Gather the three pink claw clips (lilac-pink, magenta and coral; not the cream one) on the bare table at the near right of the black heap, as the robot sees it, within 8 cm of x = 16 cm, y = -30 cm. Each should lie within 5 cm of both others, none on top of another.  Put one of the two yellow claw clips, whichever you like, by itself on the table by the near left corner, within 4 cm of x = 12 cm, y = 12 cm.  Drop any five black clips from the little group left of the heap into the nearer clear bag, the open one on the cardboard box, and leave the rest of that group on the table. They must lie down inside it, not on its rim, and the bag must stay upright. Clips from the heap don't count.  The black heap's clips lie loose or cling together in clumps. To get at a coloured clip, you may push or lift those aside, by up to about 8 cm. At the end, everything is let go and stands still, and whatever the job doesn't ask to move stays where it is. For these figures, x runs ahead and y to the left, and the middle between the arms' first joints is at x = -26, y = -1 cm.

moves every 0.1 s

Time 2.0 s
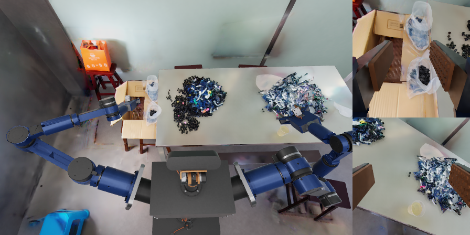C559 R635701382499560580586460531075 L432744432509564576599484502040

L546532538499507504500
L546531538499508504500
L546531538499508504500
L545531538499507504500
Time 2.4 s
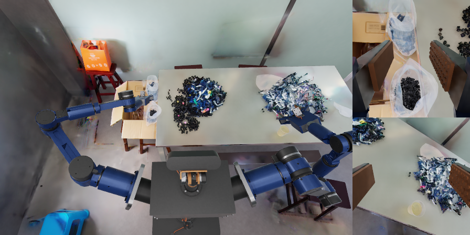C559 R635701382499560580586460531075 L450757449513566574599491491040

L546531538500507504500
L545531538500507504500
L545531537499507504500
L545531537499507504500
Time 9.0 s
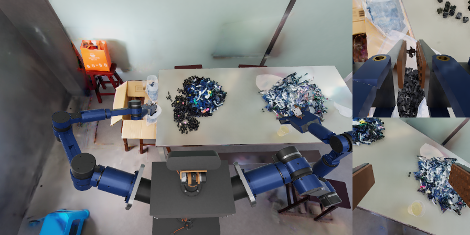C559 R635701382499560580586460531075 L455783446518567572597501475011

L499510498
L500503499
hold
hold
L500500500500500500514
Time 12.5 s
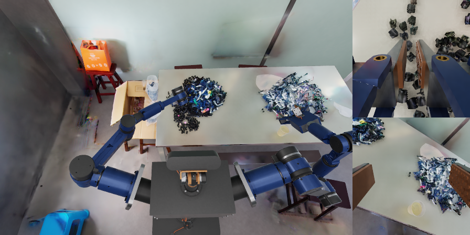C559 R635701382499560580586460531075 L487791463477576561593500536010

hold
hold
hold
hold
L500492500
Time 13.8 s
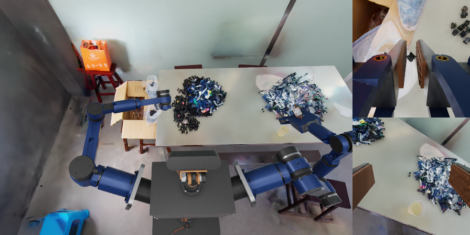C559 R635701382499560580586460531075 L461779445478576561594500535010

L454511475
L473515485
L490517495
L498511499
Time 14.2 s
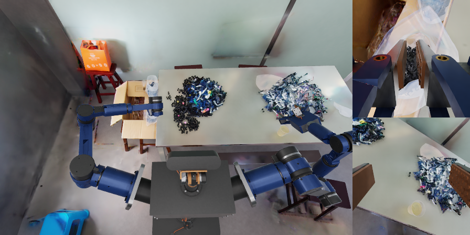C559 R635701382499560580586460531075 L451785440477576560593500536010

L499503499
hold
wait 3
L500500500500500501514
L500500500500500501512
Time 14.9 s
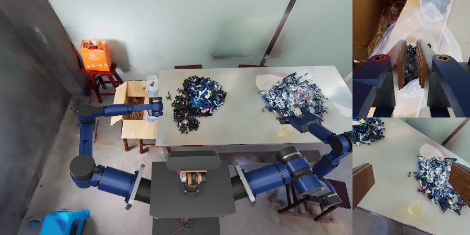C559 R635701382499560580586460531075 L451785440477576560593500536015

L501493501500500500510
L501487501
L516484507499501500500
L531483513499503500500
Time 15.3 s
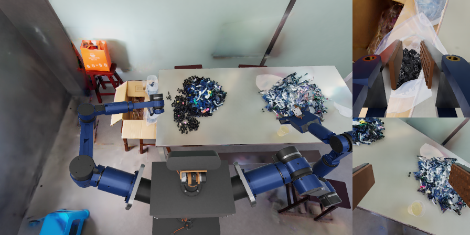C559 R635701382499560580586460531075 L455780442477577560594501535020

L546490517498504499500
L553498521497503499500
L556501521497503499500
L557501520498504499500
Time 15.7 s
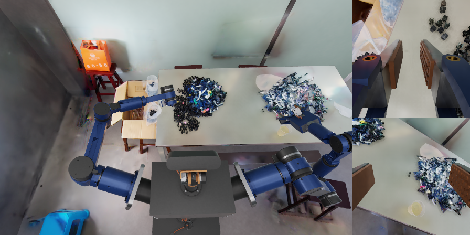C559 R635701382499560580586460531075 L476779451482580558596501530020

L543509522
L529518523501502501500
L513518516
L502514509501500501500
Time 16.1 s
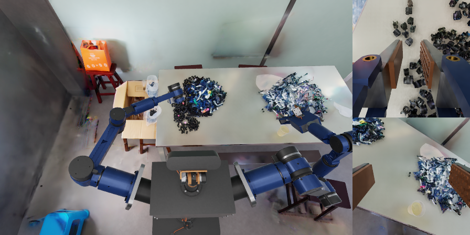C559 R635701382499560580586460531075 L487784460483579559596500527020

L498507504
L498502501
hold
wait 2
L499505503501500500500
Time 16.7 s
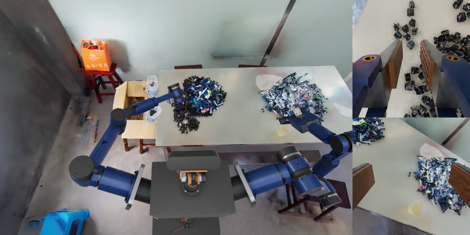C559 R635701382499560580586460531075 L486786461483578560596501527020

L498510507502500500500
L496513508502500501500
L496514509502500501500
L498511507
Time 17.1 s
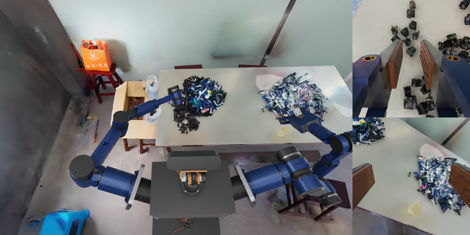C559 R635701382499560580586460531075 L485791465482576562596500527020

L498509505
L499504503500500500480
L500501500500500500480
L500500499500500500489
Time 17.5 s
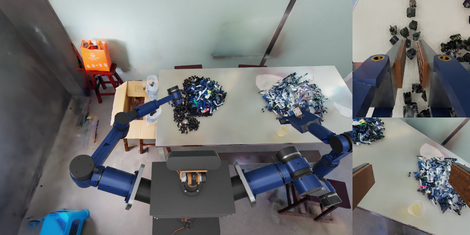C559 R635701382499560580586460531075 L485792466482576562596500527012

L500500500500500500489
L500500500500500500489
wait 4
L500493500
L500486500
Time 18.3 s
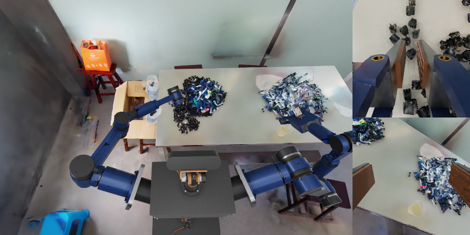C559 R635701382499560580586460531075 L485791465482576562596501526012

L496471498
L492458495
L473471482
L457489469
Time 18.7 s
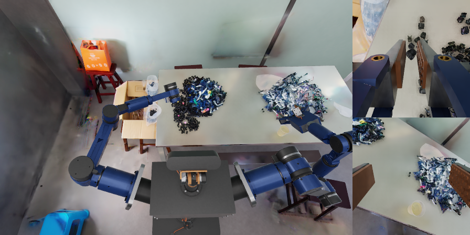C559 R635701382499560580586460531075 L478779459483576562596500526012

L449498466
L449500466
L454506469
L460511472
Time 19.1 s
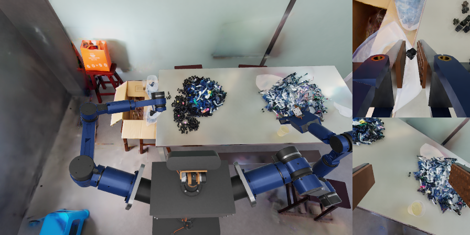C559 R635701382499560580586460531075 L459780444483576562596500526012

L477515484
L491517495
L498510499
L500503500
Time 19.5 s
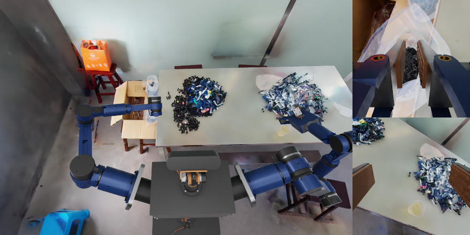C559 R635701382499560580586460531075 L454785442482576562596501527012

hold
hold
hold
L500500499500500500514
L500499500500500500511
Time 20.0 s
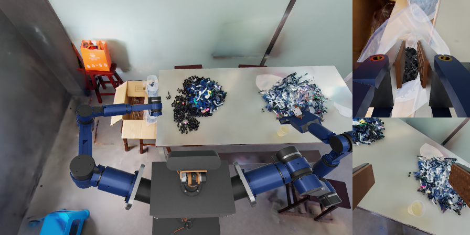C559 R635701382499560580586460531075 L454785442482576562596501527016

L501491501500500500509
L502483502
L519482518497508500500
L536485532493517500500
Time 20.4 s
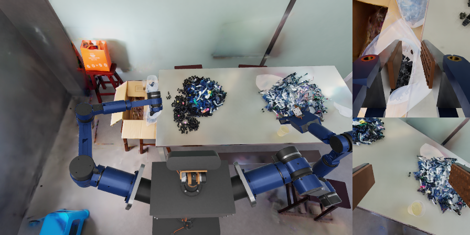C559 R635701382499560580586460531075 L460780447488579560598502517021

L543490542492520499500
L548495545492521499500
L543505543493517499500
L538513540494514499500
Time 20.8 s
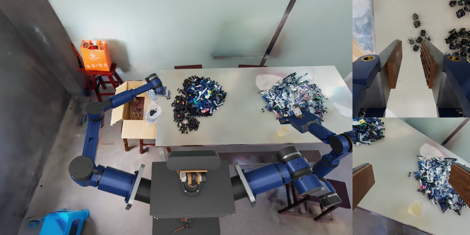C559 R635701382499560580586460531075 L478779466505585552599502487021

L522518526496507499500
L508519512
L502512504
L501504500
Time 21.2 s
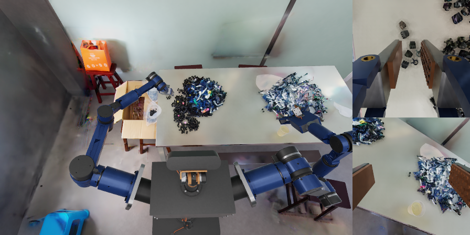C559 R635701382499560580586460531075 L482785471508586550599501484021

hold
hold
L501505503
L502510505
L502514506
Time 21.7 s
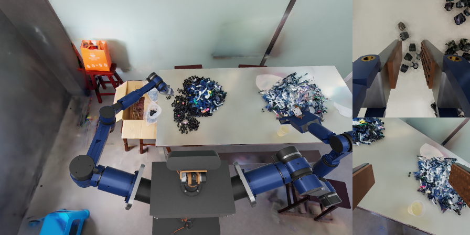C559 R635701382499560580586460531075 L482788473508586550599501484021

L503516507
L502513505
L502510503
L501505502500500500479
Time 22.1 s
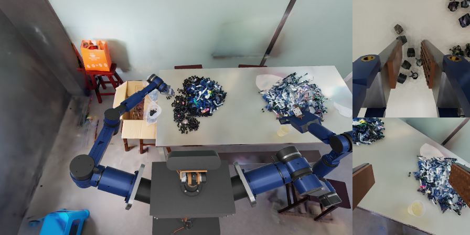C559 R635701382499560580586460531075 L483791476508586550599501484016

L500500500
L500500500500500500510
L501501500501500500514
L500501499500500500512
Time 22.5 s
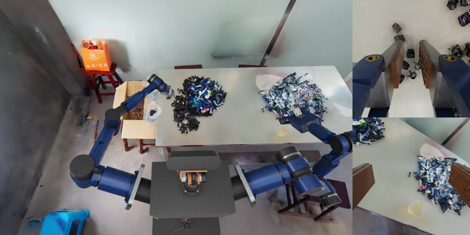C559 R635701382499560580586460531075 L483792475508586550599500483018

hold
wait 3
L500501500
L500502500
L500502500
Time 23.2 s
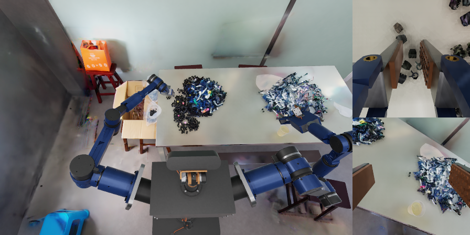C559 R635701382499560580586460531075 L483792476508586550599501484019

L500502500
hold
hold
hold
hold
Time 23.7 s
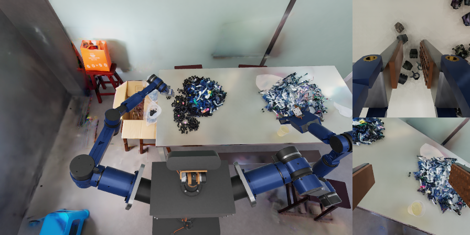C559 R635701382499560580586460531075 L483792476508586550599501484019

L500501500500500500481
L500500500500500500481
L500500500500500500490
L500500500500500500493
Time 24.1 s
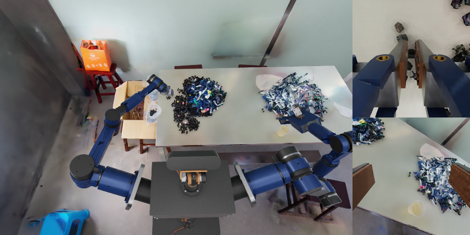C559 R635701382499560580586460531075 L483792476508586550599501484007

L500500500500500500493
L500500500500500500493
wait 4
L500492500
L500484500
L494469495
L487457489
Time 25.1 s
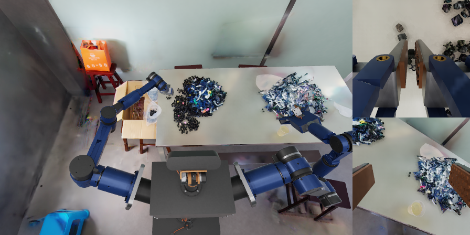C559 R635701382499560580586460531075 L482784473508587549599500483008

L469471476
L456491462
L449500456500500500492
L449501456500500500492
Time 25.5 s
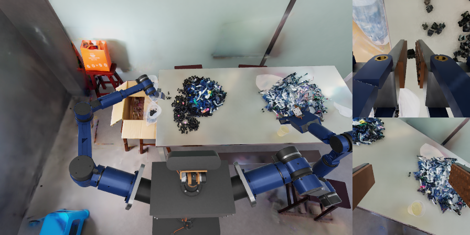C559 R635701382499560580586460531075 L466779456509586550599500483009

L453505460499500501492
L458509464
L475514479
L490518493
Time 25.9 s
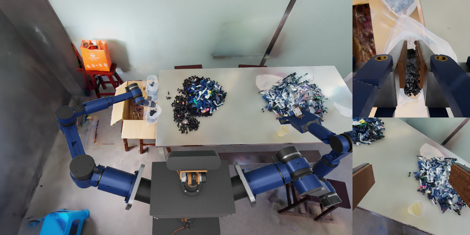C559 R635701382499560580586460531075 L452783445508587549599501484009

L498511498
L499503499
hold
hold
L500500500500500500516
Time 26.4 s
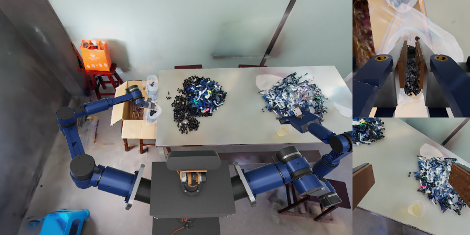C559 R635701382499560580586460531075 L451786444507587549599501484009

L500500500500500500516
L501491501500500500514
L503482503
L521482519502500499500
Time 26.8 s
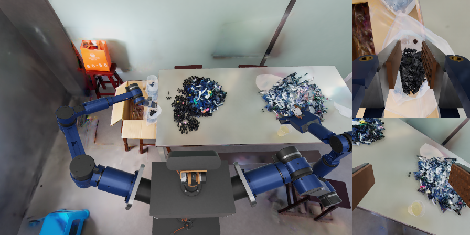C559 R635701382499560580586460531075 L453782446508587549599501484022

L537486534504500499500
L549493540504500499500
L553498543504500499500
L548507542504501499500
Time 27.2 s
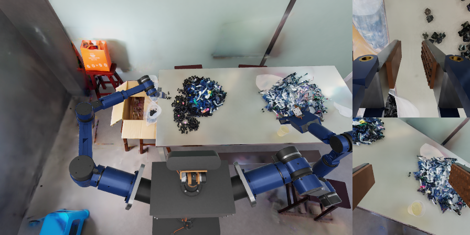C559 R635701382499560580586460531075 L471779465509583555599500484022

L542514540503501500500
L524518526
L510519513
L502511506
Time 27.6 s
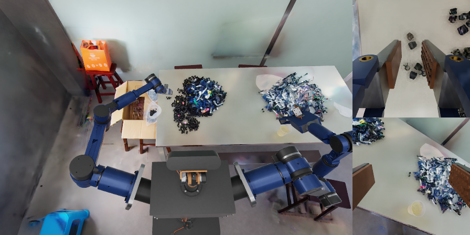C559 R635701382499560580586460531075 L479785475509582557599501484022

L502504500
hold
hold
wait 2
L500505504
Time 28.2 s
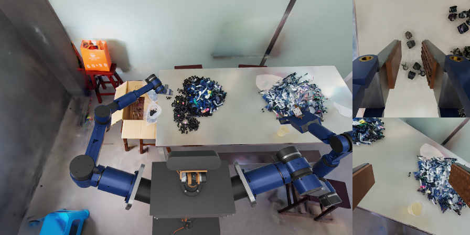C559 R635701382499560580586460531075 L480786475509582557599501483022

L501510507
L502514508
L502515509
L502512507
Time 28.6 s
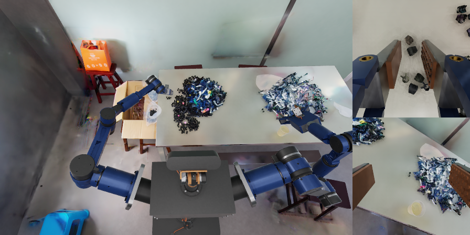C559 R635701382499560580586460531075 L480791479509582557599501483022

L502509505
L501505502500500500478
L501502500500500499478
L500500500500500500487
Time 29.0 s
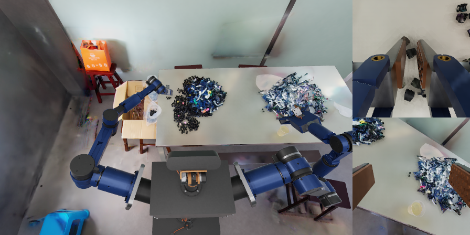C559 R635701382499560580586460531075 L481792480509582557599500483012

L500500500500500500489
L500500500500500500489
L500500500500500500489
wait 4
L500493500
L500487500
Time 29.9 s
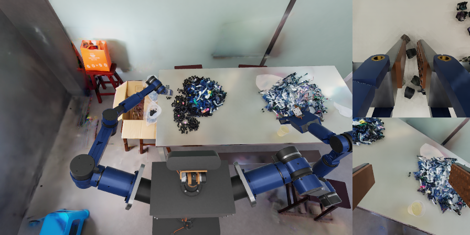C559 R635701382499560580586460531075 L481791480509582556599500483012

L497472497
L495458494
L482470477
L471488458
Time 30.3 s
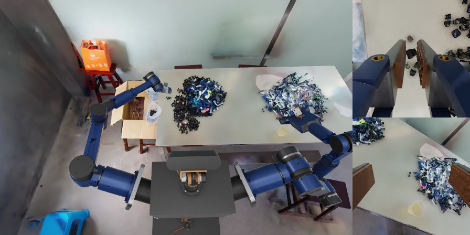C559 R635701382499560580586460531075 L477779471510582556599500483012

L465496452
L466499451
L466500451
L466500451
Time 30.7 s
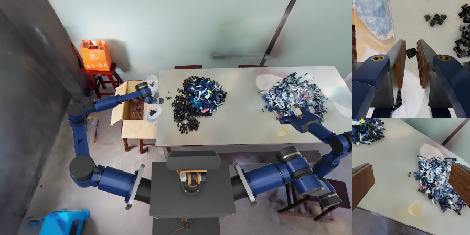C559 R635701382499560580586460531075 L464779450510582556599500483012

L470506457
L474512464
L485515480
L494516494
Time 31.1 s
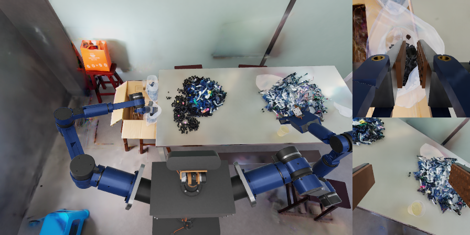C559 R635701382499560580586460531075 L455784438509582557599500483012

L499510498
L500503499
hold
hold
L500500500500500500515
